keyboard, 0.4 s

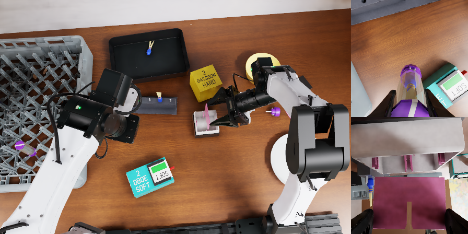R 99 814 325, -83 54 -12, 10 -6 -99, 65. L -141 707 245, 6 97 25, 96 1 -27, 26. Camera 915, -1 93 36, 100 1 0

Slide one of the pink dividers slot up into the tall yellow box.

R> x6 L> x26
